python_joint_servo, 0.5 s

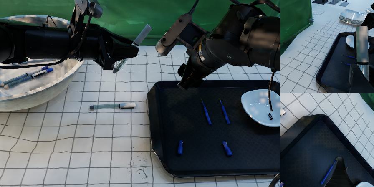R joints 38 101 -82 -32 47 3, 411 -89 173, 62 -2 -79, 61 -63 49, 52. L joints -8 103 -70 -87 58 109, 412 58 220, 34 -89 -30, -92 -38 8, 13. Camera 9 48 518, 67 -3 -74, -1 -100 3
right.servo_j([0.659, 1.755, -1.426, -0.554, 0.826, 0.052])
right.gripper.move(0.052)
left.servo_j([-0.132, 1.793, -1.227, -1.526, 1.006, 1.895])
left.gripper.move(0.013)

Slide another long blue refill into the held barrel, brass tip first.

right.servo_j([0.576, 1.795, -1.430, -0.368, 0.867, 0.565])
right.gripper.move(0.056)
left.gripper.move(0.000)
